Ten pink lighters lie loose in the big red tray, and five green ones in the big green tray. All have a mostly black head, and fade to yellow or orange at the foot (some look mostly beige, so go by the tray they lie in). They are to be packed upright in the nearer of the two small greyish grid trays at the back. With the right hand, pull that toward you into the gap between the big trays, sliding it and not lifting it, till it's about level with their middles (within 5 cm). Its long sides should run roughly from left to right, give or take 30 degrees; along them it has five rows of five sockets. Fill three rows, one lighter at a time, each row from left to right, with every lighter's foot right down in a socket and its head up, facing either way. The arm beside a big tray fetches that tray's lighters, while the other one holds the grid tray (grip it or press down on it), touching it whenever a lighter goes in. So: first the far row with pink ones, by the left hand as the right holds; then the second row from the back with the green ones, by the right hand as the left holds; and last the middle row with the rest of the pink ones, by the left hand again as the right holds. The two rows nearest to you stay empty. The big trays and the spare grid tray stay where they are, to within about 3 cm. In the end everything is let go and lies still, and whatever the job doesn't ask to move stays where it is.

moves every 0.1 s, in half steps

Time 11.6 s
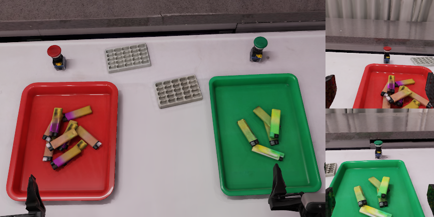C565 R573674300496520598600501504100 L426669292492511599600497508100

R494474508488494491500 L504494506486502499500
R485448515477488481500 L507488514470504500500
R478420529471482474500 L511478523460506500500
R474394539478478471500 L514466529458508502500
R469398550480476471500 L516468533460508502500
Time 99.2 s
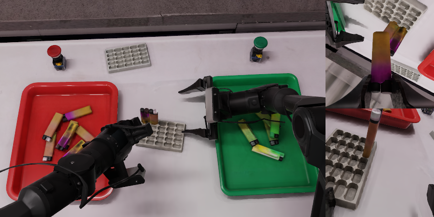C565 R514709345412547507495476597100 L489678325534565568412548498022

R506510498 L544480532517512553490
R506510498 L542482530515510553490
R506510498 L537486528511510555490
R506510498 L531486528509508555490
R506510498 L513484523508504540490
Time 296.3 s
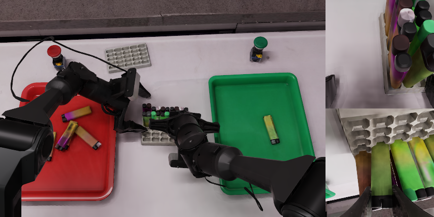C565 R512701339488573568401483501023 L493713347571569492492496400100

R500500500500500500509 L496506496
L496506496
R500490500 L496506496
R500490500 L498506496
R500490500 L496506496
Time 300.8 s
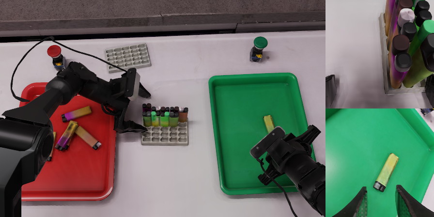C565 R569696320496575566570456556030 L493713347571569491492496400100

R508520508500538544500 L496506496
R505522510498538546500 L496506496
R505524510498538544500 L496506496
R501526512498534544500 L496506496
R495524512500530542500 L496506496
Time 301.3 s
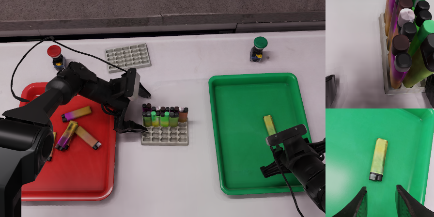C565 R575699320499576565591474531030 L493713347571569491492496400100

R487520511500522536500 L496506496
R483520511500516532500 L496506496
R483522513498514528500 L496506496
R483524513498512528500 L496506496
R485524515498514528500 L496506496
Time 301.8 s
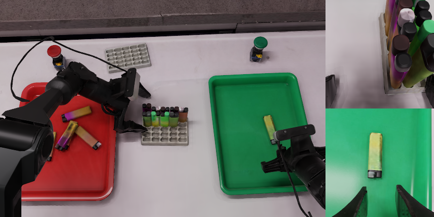C565 R577702320499577563597486519030 L493713347571569491492496400100

R483518515501510524500 L496506496
R479512515503504518500 L496506496
R479506515505500516500 L496506496
R479504515505500514500 L496506496
R477504515505500514500 L496506496
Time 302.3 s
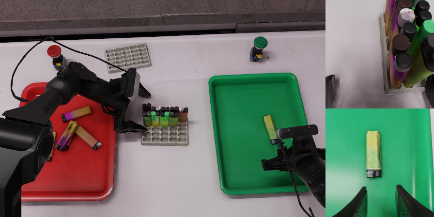C565 R577703320498578562598490515030 L493713347571569491492496400100

R477506515503498512500 L496506496
R479502513505498510500 L496506496
R483498511506498508500 L496506496
R489494509504498504500 L496506496
R494498504 L496506496
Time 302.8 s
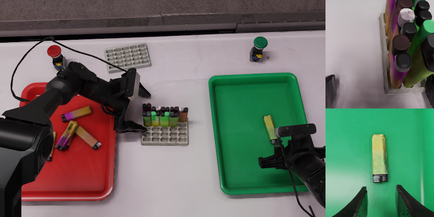C565 R575704321495577563599495514030 L493713347571569491492496400100

R496498502 L496506496
L496506496
L496506496
L496506496
L496506496
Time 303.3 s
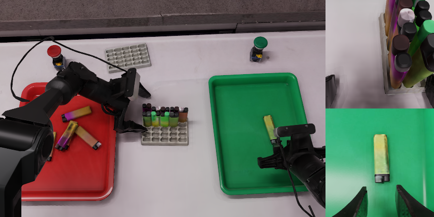C565 R574704321494577563599496514030 L493713347571569491492496400100

R503510516506500504504 L496506496
R502522530509498511500 L496506496
R502518528510498509500 L496506496
R504516528514500507500 L496506496
R505518526514500503500 L496506496
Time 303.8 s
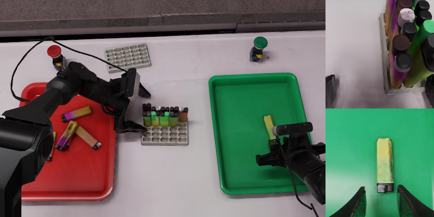C565 R574708326489574566598499518034 L493713347571569491492496400100

R507520524514502503500 L496506496
R505512514510502503500 L496506496
R506510508506502502500 L496506496
R504510506 L496506496
R504512506 L496506496
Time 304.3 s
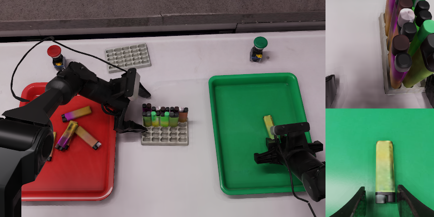C565 R573713328487573568598500518034 L493713347571569491492496400100

R506510508 L496506496
R506508508502502500500 L496506496
R505506510 L496506496
R506502508 L496506496
R506502504 L496506496
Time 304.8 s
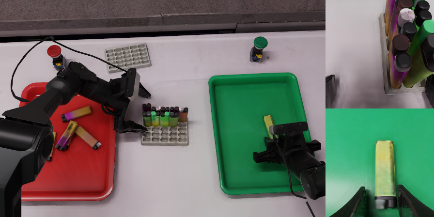C565 R573714330487572568598500519034 L493713347571569491492496400100

R506502500 L496506496
R506502500 L496506496
R506502498 L496506496
R506502498 L498506496
R506502498 L496506496
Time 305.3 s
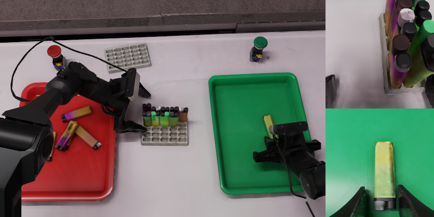C565 R573714330487571569598500519034 L493713347571569491492496400100

R504502498 L496506496
R504502498 L496506496
R504502498 L496506496
L496506496
L496506496
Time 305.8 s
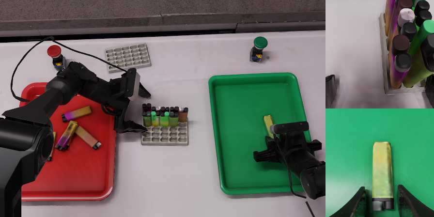C565 R574714330488571569598500518034 L493713347571569491492496400100

L496506496
L498506496
L496506496
R500502498500500500493 L496506496
R498502498500500500493 L496506496
R498502498500500500486 L496506496
R496500498498498500486 L496506496
R494502496498498500487 L496506496
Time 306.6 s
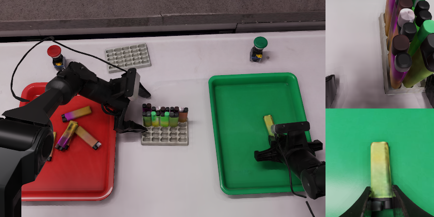C565 R575714330488571569599500516022 L493713347571569491492496400100

R496502496498498500488 L496506496
R496500498498498500493 L496506496
R496500498498498500493 L498506496
R498492498498498500493 L496506496
R498484498 L496506496
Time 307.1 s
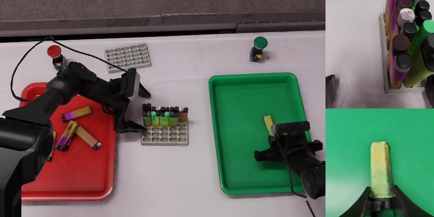C565 R575714330488572568599501517022 L493713347571569491492496400100

R498478498 L496506496
R498472502 L496506496
R496458508511488489490 L496506496
R489442515517478479490 L496506496
R483436521522468471490 L498506496
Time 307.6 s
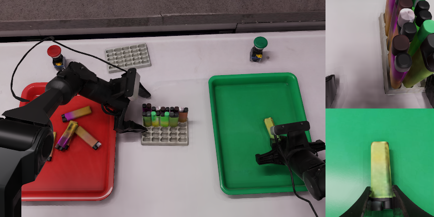C565 R574711327489574566597495522022 L493713347571569491492496400100

R481440521520462469490 L496506496
R479444521518460469490 L496506496
R475444523518458467490 L496506496
R471444522520458467490 L496506496
R469446522520460467490 L496506496
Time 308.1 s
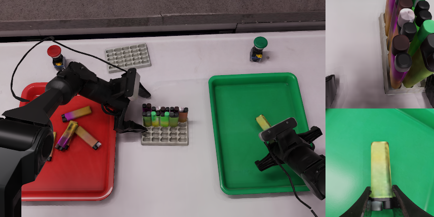C565 R570704327487574566584473547022 L493713347571569491492496400100

R469446522520460469490 L496506496
R467446524520460469490 L498506496
R465446522520460469490 L498506496
R461448522520460469490 L496506496
R461448520520460469490 L496506496
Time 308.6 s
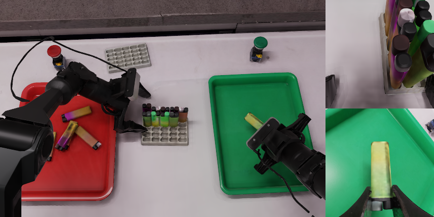C565 R564699328485573567561454564022 L493713347571569491492496400100

R461450520520460469490 L496506496
R459450520520460469490 L496506496
R457450520518460469490 L496506496
R455452518518460469490 L496506496
R457452518518460469490 L496506496
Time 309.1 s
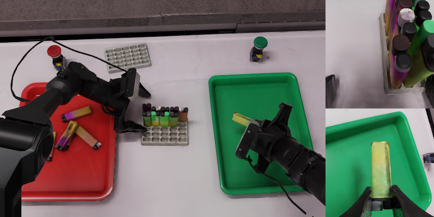C565 R557694329483572567530439573022 L493713347571569491492496400100

R455454516518460469490 L496506496
R455454516518460469490 L496506496
R455456516518462469490 L496506496
R455458516518462469490 L496506496
R455458514516462467490 L496506496
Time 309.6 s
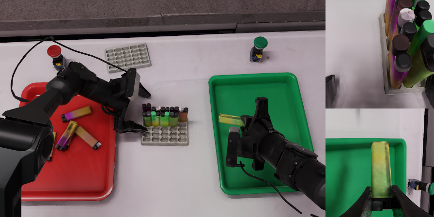C565 R548689330480571567495431572022 L493713347571569491492496400100

R455460514516462467490 L496506496
R457464514514464467490 L496506496
R457468512514464469490 L496506496
R457472512514464467490 L496506496
R455476512514464465490 L496506496
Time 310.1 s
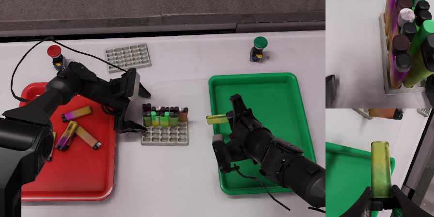C565 R540686331480572567461431562022 L493713347571569491492496400100

R455478514514466465490 L496506496
R457478514514466463490 L496506496
R459478514516466461490 L496506496
R461480514516466461490 L496506496
R465482514516466459490 L496506496
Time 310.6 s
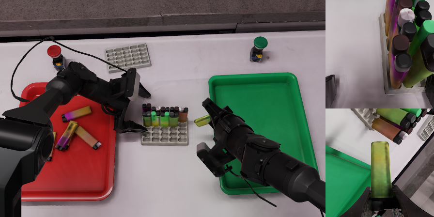C565 R532685331481572567433441545022 L493713347571569491492496400100

R467482514516466459490 L498506496
R469482514518468457490 L496506496
R471484516518470457490 L496506496
R473484519518470455490 L496506496
R477484519518472455490 L496506496
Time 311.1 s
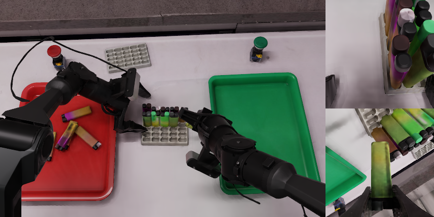C565 R525686332484572567414457527022 L493713347571569491492496400100

R481486519521472453490 L496506496
R485486519520474455490 L496506496
R493482520518482465490 L498506496
R497482522515488473490 L496506496
R499482522513492477490 L496506496
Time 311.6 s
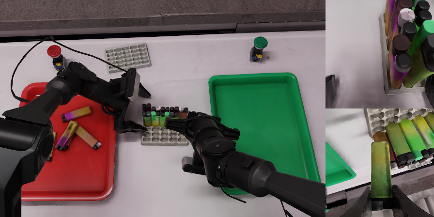C565 R521688333490572569403477509022 L493713347571569491492496400100

R499484524513492477490 L496506496
R499484524513492477490 L496506496
R499482522515492477490 L496506496
R503476520515494483490 L496506496
R507472518513498487490 L498506496
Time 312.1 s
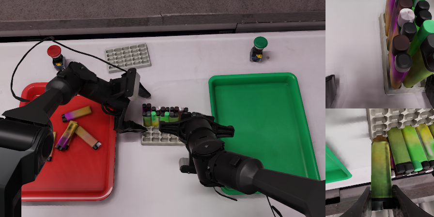C565 R519690334492572569401486504022 L493713347571569491492496400100

R509470519513500491490 L496506496
R511470519513500491490 L496506496
R511470517512500493490 L496506496
R511470517512500493490 L498506496
R509474515510500495490 L496506496
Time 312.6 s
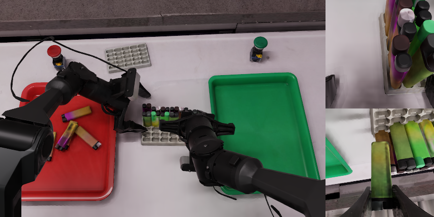C565 R519689335494570571401489503022 L493713347571569491492496400100

R505478510506500496490 L496506496
R504484504 L496506496
R502490502 L496506496
R502496500 L496506496
L496506496
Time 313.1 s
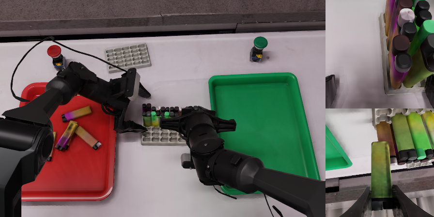C565 R520687336495568573401490502022 L493713347571569491492496400100

L498506496
L496506496
L496506496
R496514498502504500490 L496506496
R496526498504504500490 L498506496
R496536500506506500490 L496506496
R498546498504504496490 L496506496
R502540498502504494490 L496506496
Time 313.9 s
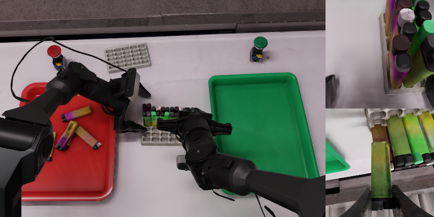C565 R518690336495566575401487504022 L493713347571569491492496400100

R506536500502502494490 L496506496
R508534500 L498506496
R508534500 L498506496
R508528500 L496506496
R504524502 L496506496
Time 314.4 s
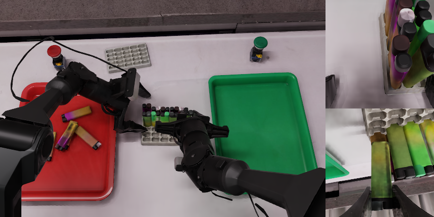C565 R517694337495565576401487505022 L493713347571569491492496400100

R502524504 L498506496
R498522506 L496506496
R498518506 L496506496
R500510504 L496506496
R502506504 L498506496
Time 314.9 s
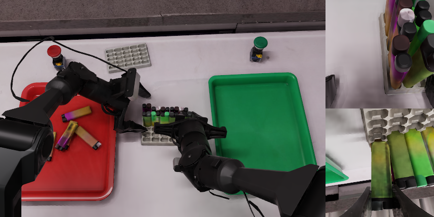C565 R517696337496566575401489505022 L493713347571569491492496400100

R502504502 L496506496
R502504502 L496506496
R504506502 L496506496
R504504502 L496506496
R504502502 L496506496
R504500502 L496506496
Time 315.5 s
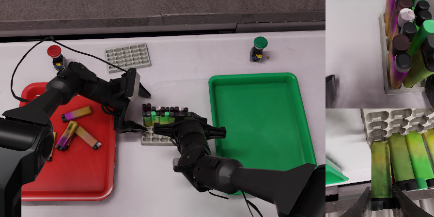C565 R517697337496566575401489505022 L493713347571569491492496400100

L496506496
L496506496
L496506496
L498506496
L496506496
R500502500 L496506496
R498506500 L496506496
R498508500 L496506496
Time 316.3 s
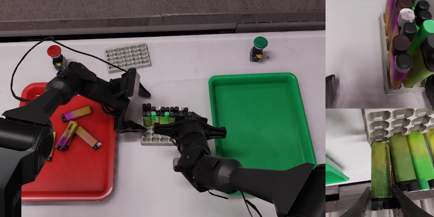C565 R517697338497565576401490505022 L493713347571569491492496400100

R500508500 L496506496
R500508500 L496506496
R502510500 L496506496
R502510498 L496506496
R502506498 L496506496
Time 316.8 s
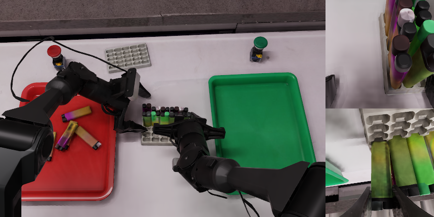C565 R517699338497565576401490505022 L493713347571569491492496400100

R502504498 L496506496
R502504498 L496506496
R502504496 L496506496
R502504496 L496506496
R502504496 L498506496
R502504498 L496506496
R502504498 L496506496
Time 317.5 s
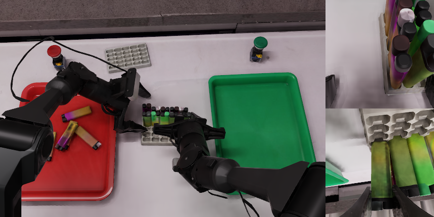C565 R517699338497565576401490505022 L493713347571569491492496400100

R500502498 L496506496
R500502496 L496506498
L496506496
L498506496
L496506496
R506504498 L496506496
R510504499 L496506496
R512504499 L496506496
R512506499 L496506496
R508504498 L496506496
R508504500 L496506498
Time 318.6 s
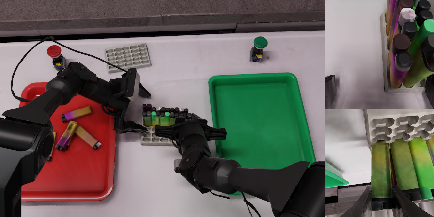C565 R517700338496565576401490504022 L493713347571569491492496400100

R506506500 L496506498
R504508500 L496506498
R500508500 L496506498
R498508500 L496506498
R496506502 L496506498
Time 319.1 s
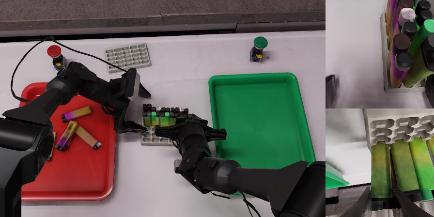C565 R517700337496565576401489504022 L493713347571569491492496400100

R496504504 L496506498
R496502504 L496506498
R498502504 L496506498
R498500504 L496506498
R498500504 L496506498
R498500504 L496506498
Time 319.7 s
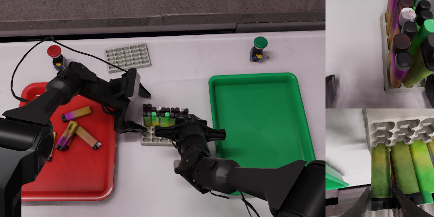C565 R517701338496565576401490504022 L493713347571569491492496400100

R498498504 L496506498
L496506498
L496506498
L496506498
L496506498
L496506498
L496506498
L496506498
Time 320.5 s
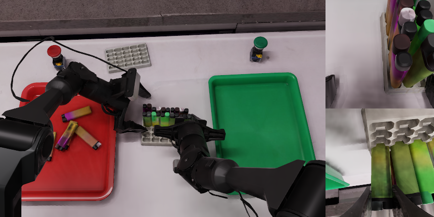C565 R517701338497565576401490505022 L493713347571569491492496400100

R498500500500500502514 L496506498
R498500500500500502509 L496506498
L496506498
L496506498
L496506498
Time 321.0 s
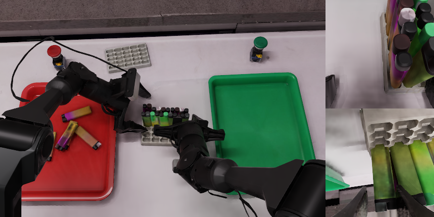C565 R517701338497565576401489505030 L493713347571569491492496400100

L496506498
L496506498
R499488490 L496506498
R499478482 L496506498
R500468470 L496506498
R506464464 L496506498
R512460457 L496494496
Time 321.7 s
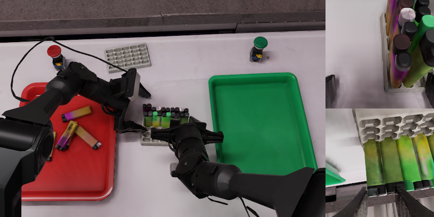C565 R515697335495565576401488504030 L493713347571569491492496400100

R517460451 L496482496
R516466459495506512500 L496470496
R516474471493506528500 L496458496
R513484485488508537500 L490444495
R510492493486510545500 L484428497
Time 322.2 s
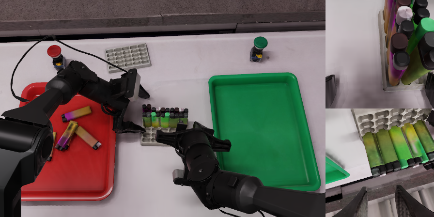C565 R516689328490565575403476507030 L492713347569572491491496400100

R506496496484510545500 L474418495500490506500
R506498498481510547500 L468408494501478512500
R504500500481510547500 L462412494503466520500
R504500500479512547500 L462424498505458524500
R504502502477514547500 L462434496505454522500
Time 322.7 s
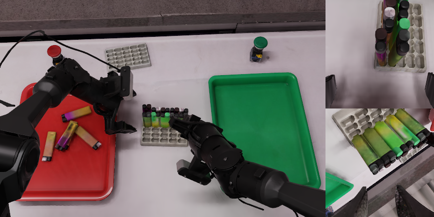C565 R518686329475567570418447522030 L484705343557582499505496400100

R504502502475514547500 L462440492507452522500
R504502504475514547500 L459444488509450521500
R504504502473514547500 L455448488511448519500
R504504504471516549500 L449452485515448517500
R502504504471516549500 L443456483517446515500
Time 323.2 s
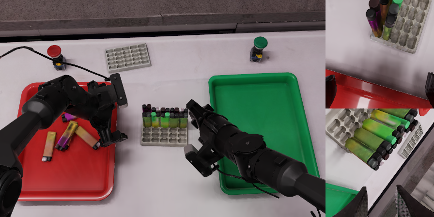C565 R521686332466568565437432537030 L475701337540591513530500405100

R502502504469516550500 L437458483521446511500
R500502504469518552500 L433462482524444509500
R498502504467518552500 L429466480526444505500
R496502504465516552500 L427470480530444504500
R490504499474508539500 L450470497526460499500
